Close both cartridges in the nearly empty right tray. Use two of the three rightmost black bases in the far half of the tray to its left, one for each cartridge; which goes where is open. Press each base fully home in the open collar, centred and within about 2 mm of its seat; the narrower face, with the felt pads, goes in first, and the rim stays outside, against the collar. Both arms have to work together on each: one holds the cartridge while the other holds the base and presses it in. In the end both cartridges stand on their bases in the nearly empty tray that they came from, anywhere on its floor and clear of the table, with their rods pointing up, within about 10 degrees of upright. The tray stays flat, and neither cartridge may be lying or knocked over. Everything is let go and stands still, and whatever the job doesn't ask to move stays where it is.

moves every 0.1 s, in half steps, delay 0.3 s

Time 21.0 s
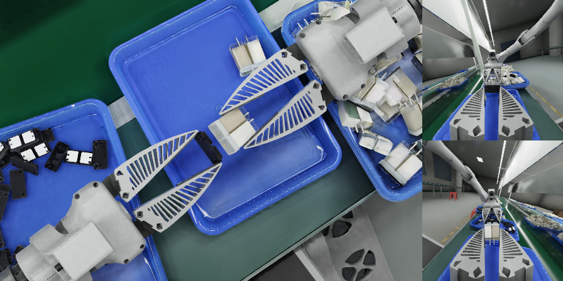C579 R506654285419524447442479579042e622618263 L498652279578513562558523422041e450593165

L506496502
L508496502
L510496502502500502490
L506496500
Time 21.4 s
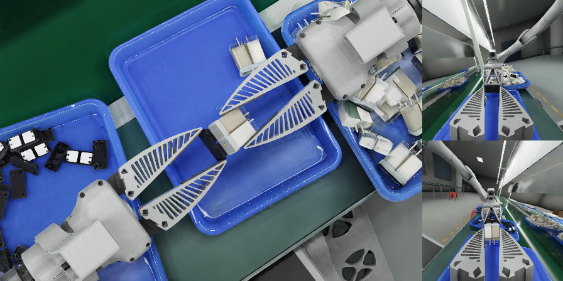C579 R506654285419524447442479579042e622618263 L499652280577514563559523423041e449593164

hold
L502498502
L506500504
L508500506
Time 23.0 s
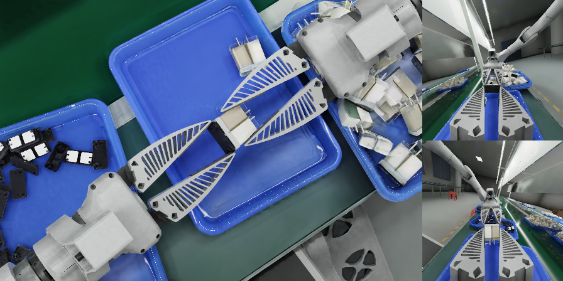C579 R507654286418524447443479579042e622618263 L501653282576514563559525423041e450593166

R498498494
R498498494
R498498494 L504498500500500498520
R498498494 L508498502500500498520
R498498494 L508498502500500498519
R496496496 L510500496500502498506
R494496498 L512500495500502498460
R494498498 L512500495498502500460
R498498492 L508498500500502500461
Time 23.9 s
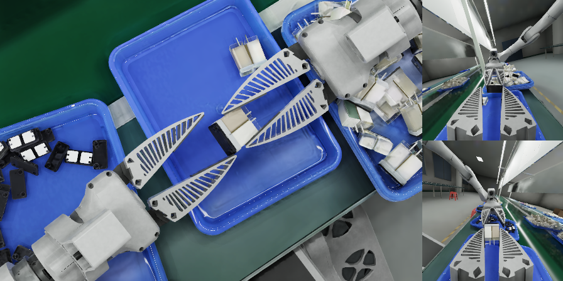C579 R507654286419524447442479579042e622618263 L501653283576513564560524424057e450593166

R496498492 L506498500500502500461
R496498492 L506496500500502500461
R496498492 L506496500
R496498492 L506496500
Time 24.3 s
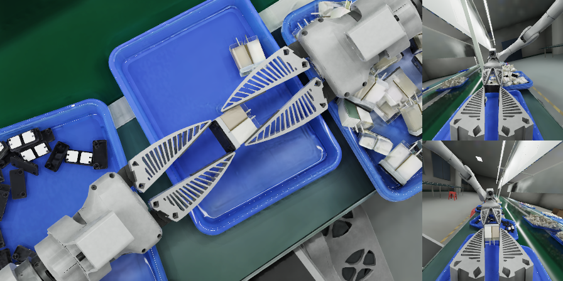C579 R507654286418524447443479579042e623618263 L502653282576514563559524423040e450593166

R496498492 L506496500
R496498492 L506496500
R496498492 L506496500
R496498492 L506496500
R496498492 L506496500
R496498492 L506496500
R496498492 L506496500500500498527
R496498492 L506496500500500498527
R496498492 L506496500500502498525
R494496496 L512498495500504500507
hold
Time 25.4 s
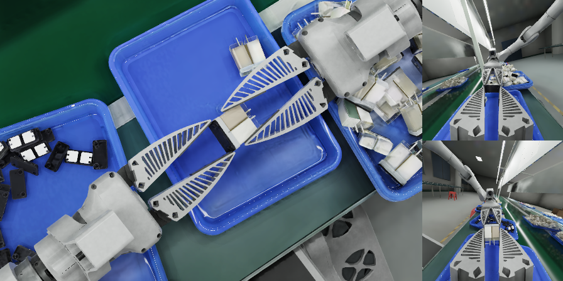C579 R507654286419524447442479579042e622618263 L502653283576514564560524424062e450593166

hold
hold
L490498494
L483498485
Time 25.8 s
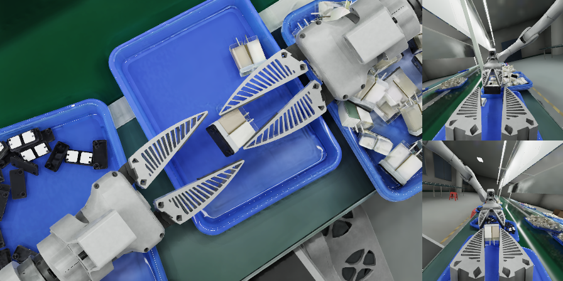C579 R506653285419524447442479579042e622618263 L503653283576514563559524423065e450593166

R502502502502500500490 L475496485500500502480
R502504502506498498490 L473494485500500502480
R502506502508498496490e509480512 L471494487500500504491
R500502502508498498490e511478515 L472494489
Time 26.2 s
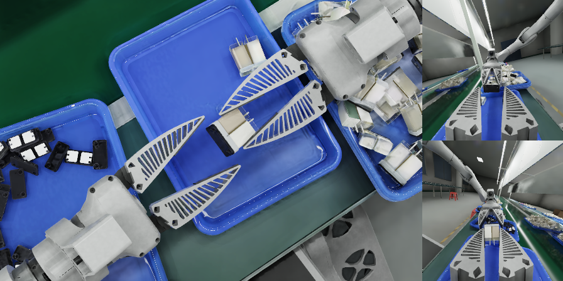C579 R506654285419524447442479579042e623617264 L500653280577515562558524422049e449593165

R502494510514496497490 L472500495496502510500
R502498510520494495490 L470504499493504516500
R504506506522494491490 L470508499491504520500
R506510506522492491490 L472512501489506522500
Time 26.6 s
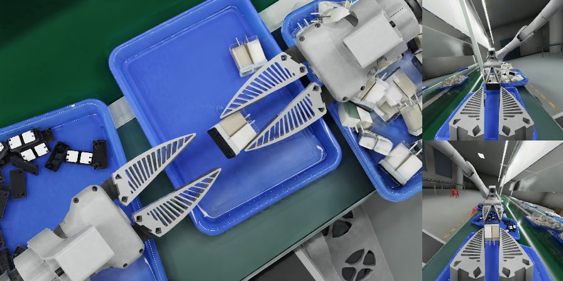C579 R507655286420529447440476576042e624615266 L495654278577518562557524422044e448590163

R506510508525492489490 L472512505489506524500
R506508506525492489490e515462521 L472512507489506524500
R504502506514496495490e513468515 L484506503493504514500
R503498512516496495490 L484504505493504514500
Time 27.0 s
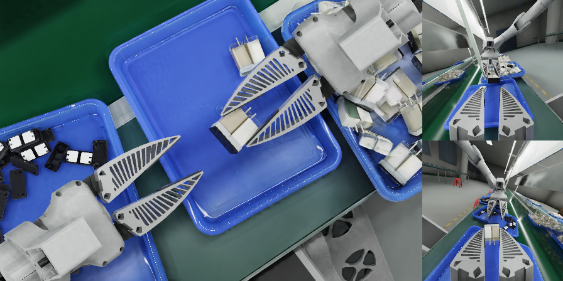C579 R507657287425542449435468569042e626610268 L490657278575534557550526418044e447584164

R504502508522494493490 L482516503491506520500
R504508508524492491490 L478512507489508524500
R504504506516496495490 L488506503493506516500
R504506506516496493490 L486504507493504516500
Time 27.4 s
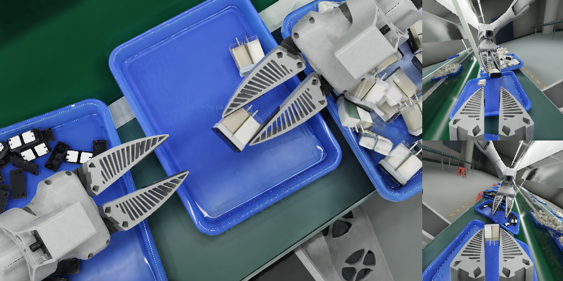C579 R508658287430552452431463562042e628605271 L485659278572546552545527415044e446579166

R508514506521494489490 L480516503491506520500
R506510508522492491490 L476512507489506522500
R504504506514496495490 L484506505493504514500
R504506506516496493490e508474510 L484506507493504516500
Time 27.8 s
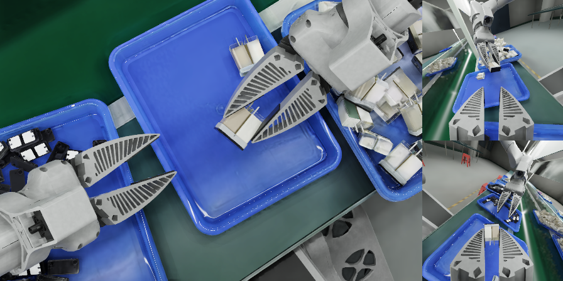C579 R509660288435562457426460554042e630601272 L482662279567558546537527411044e446574168

R506512506520494491490e508470510 L478516503489506522500
R501500514524492491490 L476512507489506524500
R502500510516496495490 L484504507493504514500
R504504506516496495490 L484506507493504514500
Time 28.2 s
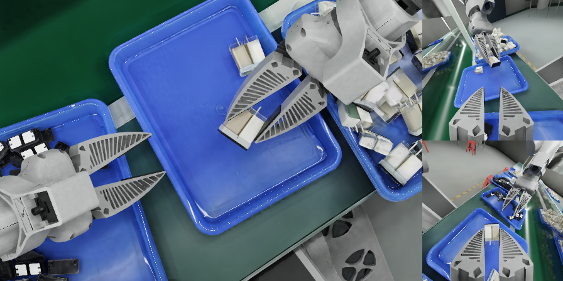C579 R510662289440570462422458546042e631598273 L478665279560569540531525408044e447571172

R508512508520494491490 L476514505491506520500
R506510508525492489490 L474514507489506524500
R504504506514496493490 L484506505493504516500
R504504504514496493490 L484506505493504516500
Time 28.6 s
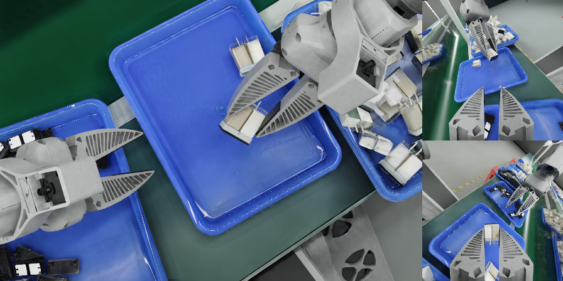C579 R510663290445578470418456537042e631594275 L474667280553578533525523406044e448567176

R508512508520494491490 L478514503489506520500
R506512506525492489490 L476512509489506524500
R506506504514496493490 L486504507493504516500
R504504504514496495490 L486506505493504514500
